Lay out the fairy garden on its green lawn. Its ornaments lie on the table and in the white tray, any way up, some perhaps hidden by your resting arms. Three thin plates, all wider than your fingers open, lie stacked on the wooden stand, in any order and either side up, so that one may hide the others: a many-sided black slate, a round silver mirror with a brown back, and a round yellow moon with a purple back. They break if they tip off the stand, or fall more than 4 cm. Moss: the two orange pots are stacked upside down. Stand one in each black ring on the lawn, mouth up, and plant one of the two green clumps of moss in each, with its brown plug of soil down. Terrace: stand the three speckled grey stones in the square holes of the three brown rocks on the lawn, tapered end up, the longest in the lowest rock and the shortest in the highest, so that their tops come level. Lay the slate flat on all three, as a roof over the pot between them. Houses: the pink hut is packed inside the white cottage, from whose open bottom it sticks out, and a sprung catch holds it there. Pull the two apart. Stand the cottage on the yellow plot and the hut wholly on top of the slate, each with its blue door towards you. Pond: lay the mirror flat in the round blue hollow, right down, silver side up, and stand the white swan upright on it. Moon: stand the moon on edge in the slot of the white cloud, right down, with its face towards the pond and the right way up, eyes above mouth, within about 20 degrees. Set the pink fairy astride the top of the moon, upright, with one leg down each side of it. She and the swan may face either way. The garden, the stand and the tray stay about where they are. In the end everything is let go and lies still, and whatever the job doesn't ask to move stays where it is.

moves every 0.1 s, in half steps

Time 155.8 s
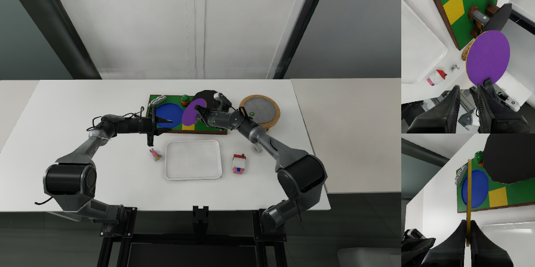C559 R496678378439559553567574494004 L468679368582547533512430571024

R487506531541484466496 L479484514512496501500
R485508531541484466496 L479484514512496501500
R485506531541484466496 L479484516512496501500
R485504531541484466496 L479484516514496501500
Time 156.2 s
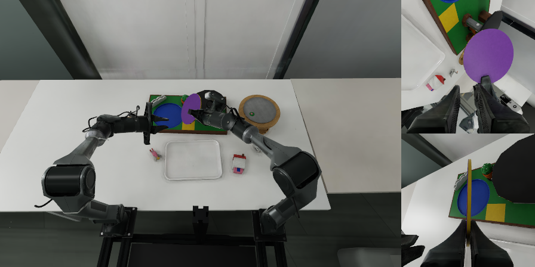C559 R493679382444558559578560516004 L464678370580547537512427567024

R483504532541484466496 L477482518514496501500
R483504532543484468496 L478482520514496501500
R483504532543484468496 L478482520514494501500
R483504532543482468496 L478480522514496501500
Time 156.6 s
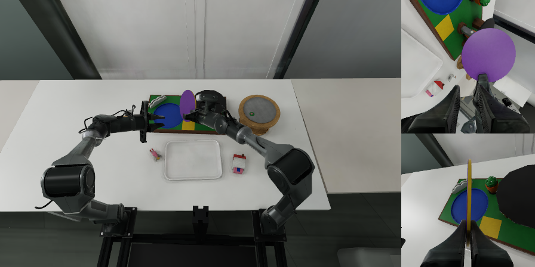C559 R490680385447554565584541535004 L460677372578546542512423562024

R481504532543482468496 L476478524514496501500
R481502532543482468496 L476478526514494501500
R481500532544482470496 L476480526514496501500
R479500532544482470496 L476482528514496503500
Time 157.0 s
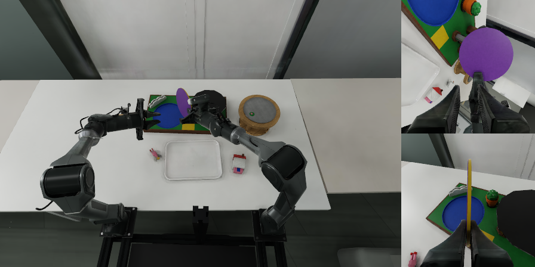C559 R486681389448549570584517551004 L456675375576545547512419557024

R479500530544482470496 L475482530514496503500
R477500530544482472496 L475486530512496503500
R477500530544482472496 L475488532512496501500
R475500530544480474496 L475490532512496501500
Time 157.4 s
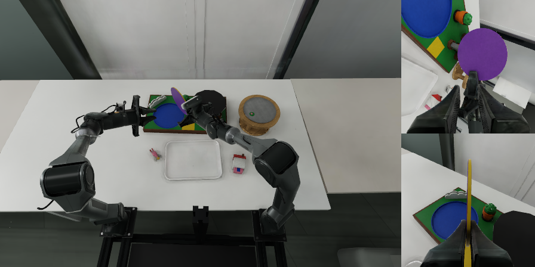C559 R483683392447543573580495560004 L452673378574544551514416552024

R474500528546480474496 L475490534512496501500
R474498528546480474496 L475492534510496503500
R474498528546480474496 L475492534510496503500
R474498528546480476496 L475492534510496503500
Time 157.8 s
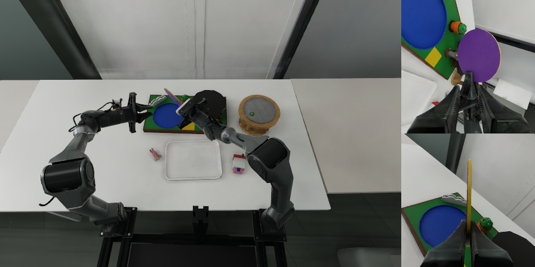C559 R478684396443533575568467566004 L447672383572542555515413547024

R477498530546480476496 L475494536510496503500
R477498532546478478496 L475496538510498503500
R479498532546478478496 L477496538510498503500
R479498530546478480496 L477498538510498503500
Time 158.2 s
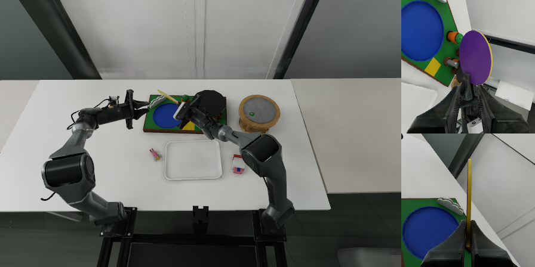C559 R474686401437524574553443563004 L443673388570542558518411543024

R476498528547478482496 L479498538510498503500
R476500528547478484496 L479500538510498503500
R476500526547478484496 L477500538510500503500
R485498517533486491496 L484498527508500501500
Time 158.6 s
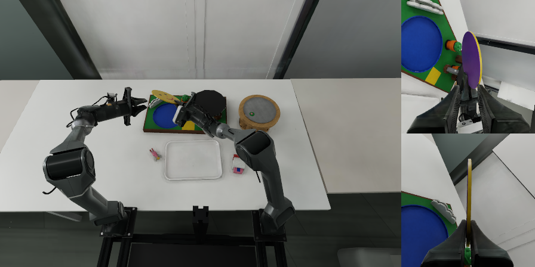C559 R470687404431516571540426555004 L441673392569541559520410539024

R487496515532486493496 L486498525506500499500
R487496515530486495496 L490498525506500499500
R489496517530486495496 L490500527
R493496513522490496496 L496498520504500500500
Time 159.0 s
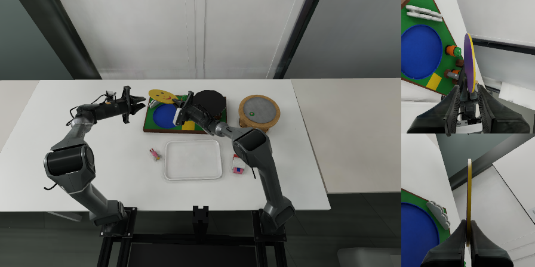C559 R467688407425508566531416545004 L438674395568541560522410537024

R495496510520492498496 L498500518504502500500
R493496511522490498496 L498502520506502499500
R493498513524490498496 L498504522506502501500
R493500513526488498496 L498504522
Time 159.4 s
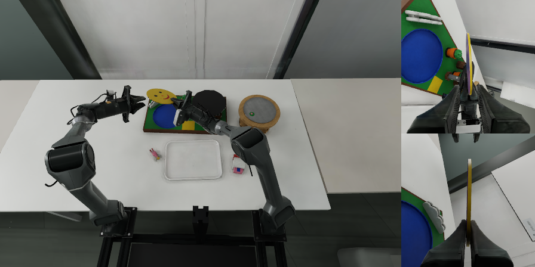C559 R465688408422504563526411537004 L438676397568541560524409535024

R497498506518492498496 L500500518
R500496504510496501496 L501498512
R502494502504498504496 L501496510
R504494502 L501496510
